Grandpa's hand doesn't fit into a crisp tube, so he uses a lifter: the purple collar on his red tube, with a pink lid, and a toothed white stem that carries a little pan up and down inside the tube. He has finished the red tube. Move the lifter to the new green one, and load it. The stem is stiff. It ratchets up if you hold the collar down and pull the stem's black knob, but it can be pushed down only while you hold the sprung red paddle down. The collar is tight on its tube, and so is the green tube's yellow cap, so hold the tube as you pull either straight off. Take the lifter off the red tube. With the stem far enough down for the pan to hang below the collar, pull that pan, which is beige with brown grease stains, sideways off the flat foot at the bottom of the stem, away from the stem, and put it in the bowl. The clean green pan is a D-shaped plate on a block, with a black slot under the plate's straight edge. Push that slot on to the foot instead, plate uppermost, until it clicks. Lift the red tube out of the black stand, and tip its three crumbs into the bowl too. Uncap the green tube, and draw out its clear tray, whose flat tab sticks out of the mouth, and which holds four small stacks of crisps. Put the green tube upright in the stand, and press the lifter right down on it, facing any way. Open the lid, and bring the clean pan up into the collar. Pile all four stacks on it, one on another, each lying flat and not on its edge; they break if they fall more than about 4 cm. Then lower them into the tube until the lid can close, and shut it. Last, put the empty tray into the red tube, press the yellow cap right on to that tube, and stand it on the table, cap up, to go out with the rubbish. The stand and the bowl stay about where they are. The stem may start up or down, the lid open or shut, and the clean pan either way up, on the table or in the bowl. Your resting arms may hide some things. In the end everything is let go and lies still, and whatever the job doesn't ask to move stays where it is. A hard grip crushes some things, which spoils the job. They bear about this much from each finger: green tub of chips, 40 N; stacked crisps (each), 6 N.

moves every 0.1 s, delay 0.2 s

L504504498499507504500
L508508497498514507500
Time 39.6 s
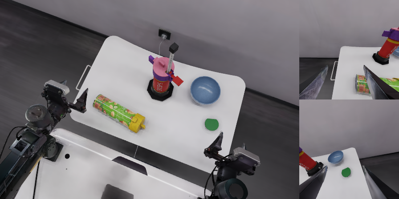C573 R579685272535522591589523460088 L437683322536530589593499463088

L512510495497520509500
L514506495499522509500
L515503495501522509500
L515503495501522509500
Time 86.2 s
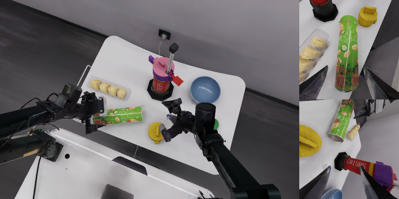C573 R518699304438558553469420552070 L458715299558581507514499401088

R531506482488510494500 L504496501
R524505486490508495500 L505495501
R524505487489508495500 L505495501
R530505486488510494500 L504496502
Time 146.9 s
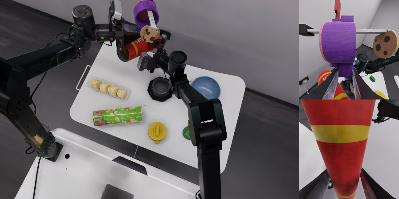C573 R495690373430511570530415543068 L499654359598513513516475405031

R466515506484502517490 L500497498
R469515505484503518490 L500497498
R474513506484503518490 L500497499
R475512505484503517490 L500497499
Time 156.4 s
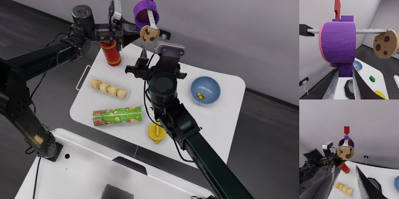C573 R508638333485522596592540505052 L499653359598512513515475404031

R503491499499502501500
R502494499
R501497500
hold
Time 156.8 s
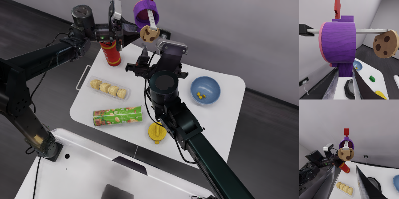C573 R509635332486523596591541504052 L499653359598512513515475404031

R499498500
R499498500
R499498500
R499498501
R499498501
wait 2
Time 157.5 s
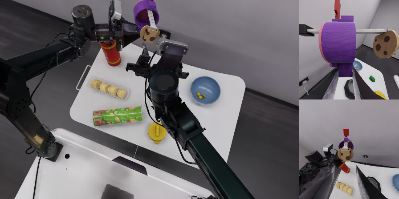C573 R509635332486524596591541503052 L499653359598512513515475404031

hold
hold
hold
hold
hold
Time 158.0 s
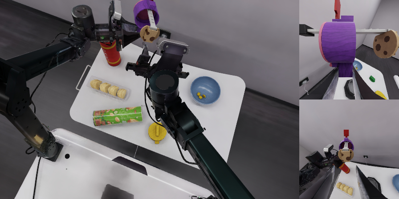C573 R509635332486523596591541503052 L499653359598512513515475404031

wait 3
R498502511
R497504523
R497506526
R498505522
R497502519
R497502519
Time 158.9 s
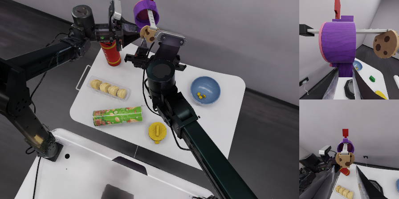C573 R508637340488524596591541502052 L499653359598512513515475404031

R498501511
R500500504
R500498501501498500460
R500498501501499500460
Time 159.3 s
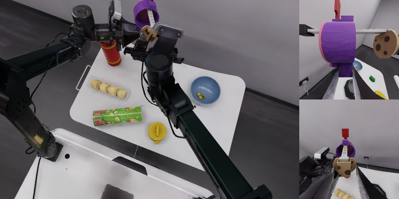C573 R507638345487524596591541502052 L499653359598512513515475404031

R500498500501499500463
R502500500500500500471
R502500500500500500471
R501499500500500500471
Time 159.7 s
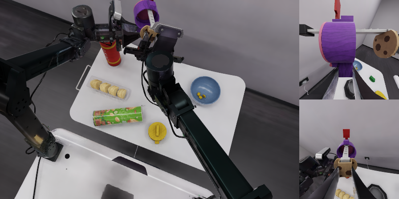C573 R507638345486523596591541503029 L499653359598512513515475404031

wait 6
R499505499499499499490 L500498501
R496510498497498499490 L500496502
R494516497496497499490 L500494502500499499490
R492522496495497498490 L500493502
R491523495495497498490 L500493502
R493519496497498499490 L500494502
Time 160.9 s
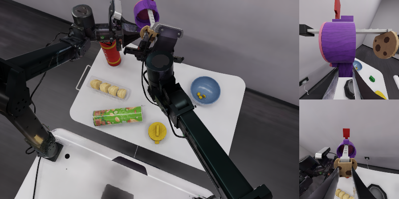C573 R506639345485524596591541504029 L499653359598512513516475405031

R496513497499500499490 L501496501
R499507498501501500490 L501499499
R500505498502503501490 L500501499501501500490
R500505498503504501490 L500504498
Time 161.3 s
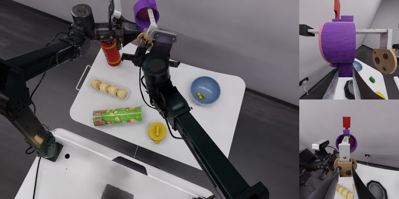C573 R504644344483527595592540505029 L499652359598512514516475405031

R499506497503503501490 L500503498
R497506497 L500503499
R497506498
R496505498
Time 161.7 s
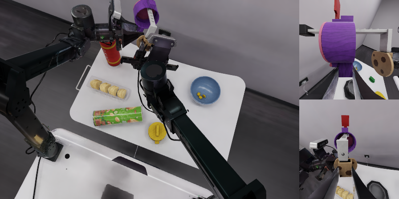C573 R504647343486525596592540503029 L499652359598512513516475405031

R496507497
R496508497
R497507498
R499503500
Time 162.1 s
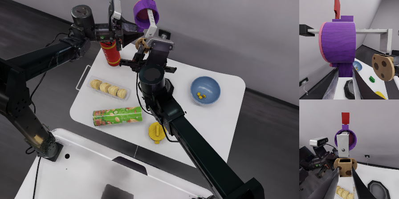C573 R503649342486524596591540504029 L499653359598512513515475404031

R499502500
R499502500
hold
R499502500
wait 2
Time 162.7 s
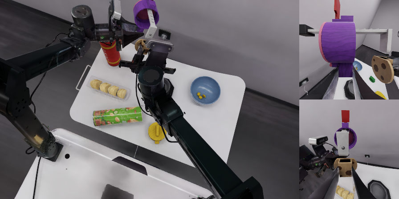C573 R502649342486524596591540504029 L499653359598512513515475404031

hold
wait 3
R510507490495501500490
R520513481490502500490
R519509483491502500490
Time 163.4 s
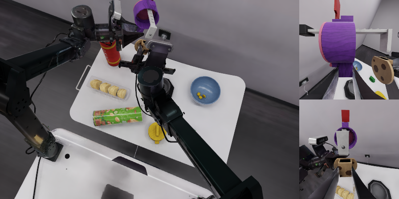C573 R502651341486525596591541503029 L499653359598512513515475404031

R520514492489502501490
R524523496485502500490
R524523497485502500490
R524521497486502500490
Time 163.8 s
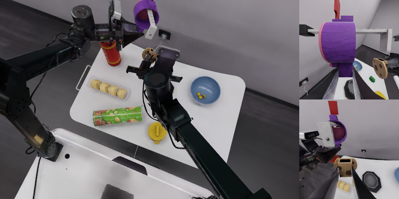C573 R509656336489537592591540495029 L499653359598512513515475404031

R524522496485501501490
R523521496486501501490
R523524496485502500490
R524526496483502500490
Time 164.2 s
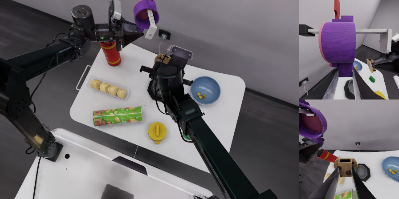C573 R520665335492553584591539484029 L499653359598512513515475404031

R522524496485502500490
R523524495484501500490
R524525495483501501490
R522523495485501501490
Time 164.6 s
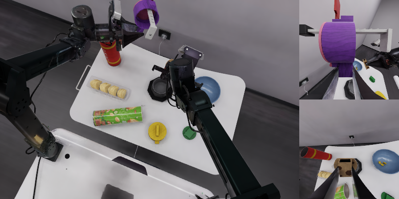C573 R529674334495568573590535474029 L499653359598512513515475404031

R524525494484502500490
R524525494483501500490
R523523494485501500490
R524524493484501500490
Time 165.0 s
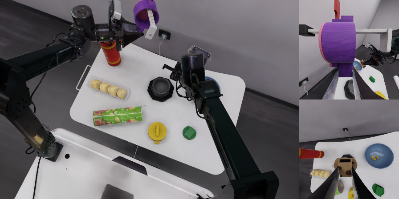C573 R538683332497580560589530465029 L499653359598512513515475404031

R524524493483501500490
R522522492485501500490
R523523491484501500490
R524524492483501501490
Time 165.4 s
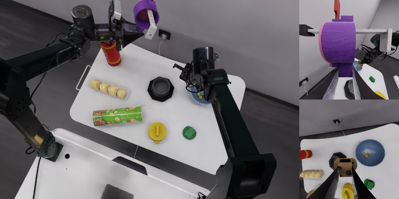C573 R548692331499590544587522457029 L499653359598512513515475404031

R522523492484501501490
R523523490483502501490
R525523491482502501490
R522521490484501501490
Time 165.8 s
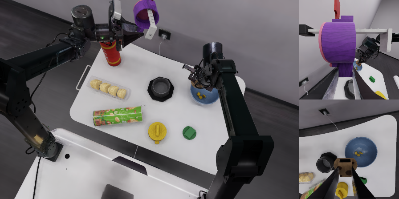C573 R557701330500596527586514450029 L499653359598512513515475404031

R519524488485501501490
R518527490486501501490
R513523491488501501490
R507523491492500501490
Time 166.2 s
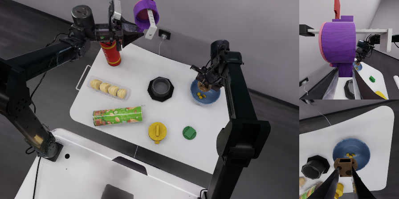C573 R565710328500600510584505446029 L499653359598512513515475404031

R502524494496499500490
R500529496
R501531496
R501518496
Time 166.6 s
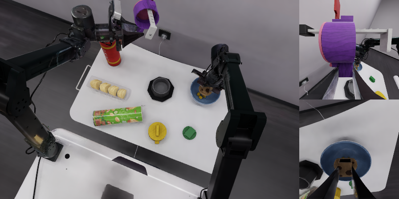C573 R568720327500600503584502445029 L499653359598512513515475404031

R501506496
R501499496499500501517
R501499495499500501517
R500498495498500501514
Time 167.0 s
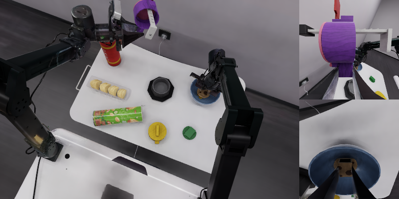C573 R568726327500600503584501446030 L499653359598512513515475404031

R500497496
R500496496
R500498494
R499498494
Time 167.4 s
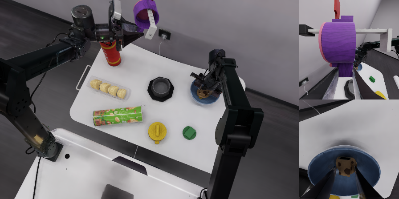C573 R568726327500600503584502446045 L499653359598512513515475404031

R499498494
R500498494
R500498494
R499498494
R499498494
R500498494
R500476494
R499454493
R494450483498501501507
R488459473498502501507
R483483463497503501500
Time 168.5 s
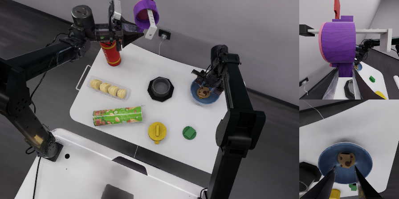C573 R568717327500600503584502445046 L499653359598512513515475404031

R482498461497504501500
R483504464498505501500
R484505466500505500500
R485504465500505500500
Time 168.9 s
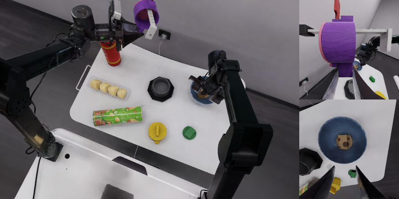C573 R562711314500600501582501443051 L499653359598512513515475404031

R486505466500505500500
R488506465499505500500
R488507464499504501500
R490506466499504501500
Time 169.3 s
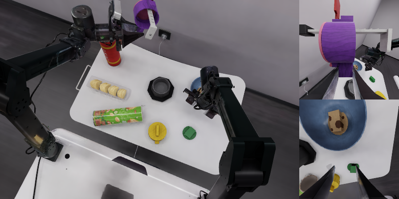C573 R556714301500600502579501438051 L499653359598512513515475404031

R493503478499503500500
R494502481
R495503481499502500500
R496503479
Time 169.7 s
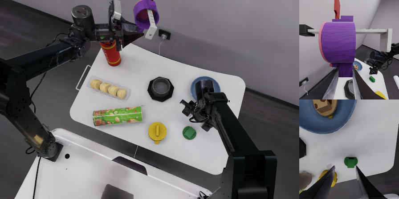C573 R552717291500600502576501435051 L499653359598512513515475404031

R497502483499502500500
R498501486
R498501488
R498502488498502500500
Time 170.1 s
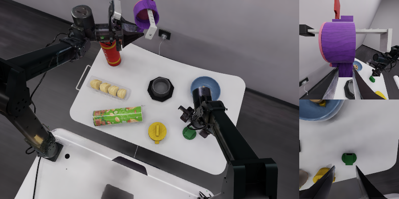C573 R551718286500600503575502434051 L499653359598512513515475404031

R498501488
R499501488
R499501488
R500500490
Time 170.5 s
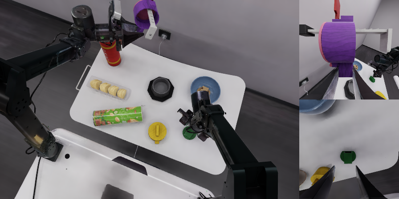C573 R550719283500600503574502433051 L499653359598512513515475404031

R500499494
R500499495
R500499495
R501499495
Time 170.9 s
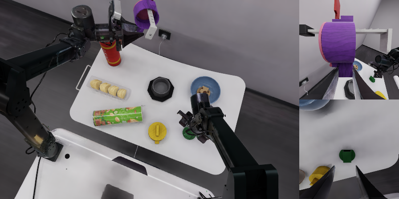C573 R549719282500600503574502433051 L499653359598512513515475404031

R501499494
R501499495
R501499495
R501500494
R501499495
R501499495
R501499494
R501499494
R501511495
R502524496
R502527496
R502523496
R501520497
R501520496
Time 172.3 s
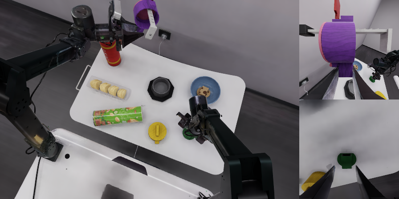C573 R549727282500600503574502432051 L499653359598512513515475404031

R501512495
R502505495
R502501495498500500460
R502501494497500500460
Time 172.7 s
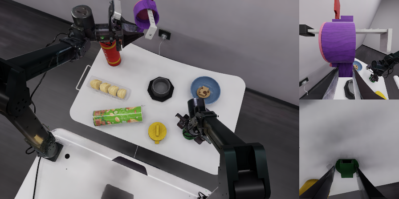C573 R549733282500600503574503432051 L499653359598512513515475404031

R501501493497500500463
R501501493497500500471
R501501493497500500471
R501501493497500500471
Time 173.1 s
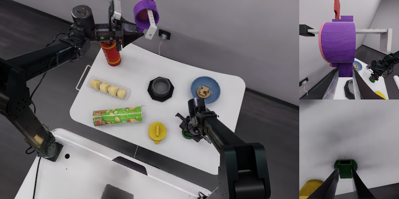C573 R549733283500600504573503432029 L499653359598512513515475404031

R501501493497500500490
R501501493
R501501494
R500501496
R500501496
R500501496
R500477497499499500490
R499454498500499500490
R489444513510497499490
R479450525517495499490
R475456529520495498490
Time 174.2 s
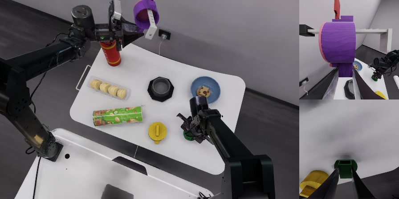C573 R549723281500600502574502433029 L499653359598512513515475404031

R476458532522496498490
R475458534524495498490
R474456535525495499490
R474455536525495499490
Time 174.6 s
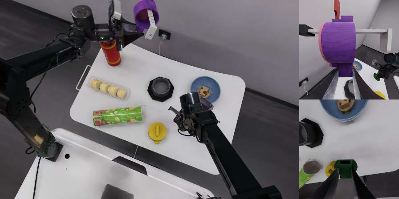C573 R541708290501597524580514441029 L499653359598512513515475404031

R474453537525496499490
R475453536525496499490
R474451536526495500490
R474450536526495500490
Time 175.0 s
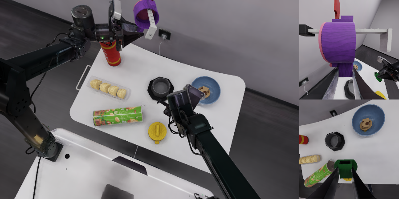C573 R531694301500587549584526453029 L499653359598512513515475404031

R473449536526495499490
R473447535526495499490
R473448534526495500490
R473448534526494500490
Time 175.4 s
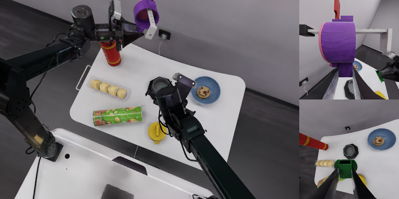C573 R522680313497571570588535468029 L499653359598512513515475404031

R473447533526494500490
R473445533527495500490
R473444532527495500490
R476450532524495501490
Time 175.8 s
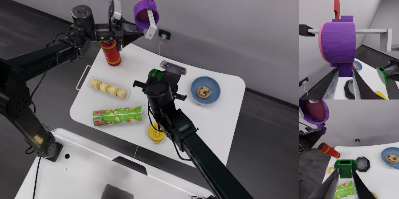C573 R512665325492550586591539486029 L499653359598512513515475404031

R479456531521496501490
R487469523514498502490
R493479514508499502490
R496484510506499503490
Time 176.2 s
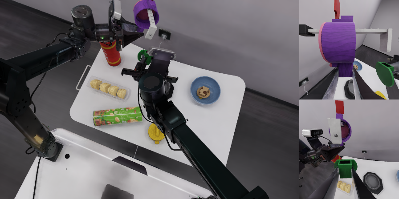C573 R504654337487530594592539500029 L499653359598512513515475404031

R496486510505499503490
R496486510505499503490
R497484508505500503490
R498484505505500503490
